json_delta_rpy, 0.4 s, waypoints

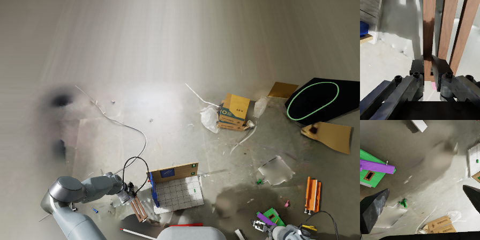R 220 -362 213, 40 24 -89, 19 92 33, 101. L 413 325 58, 14 -15 -98, -57 79 -21, 12. Camera 41 14 1564, 50 2 -87, 1 -100 -2

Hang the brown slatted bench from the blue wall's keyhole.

{"right": {"position": {"x": -0.2, "y": 0.2, "z": -0.2}}, "left": {"position": {"x": -45.1, "y": -39.7, "z": 13.0}, "rotation": {"roll": -13.1, "pitch": 8.2, "yaw": 17.3}, "grip": 0.00}}
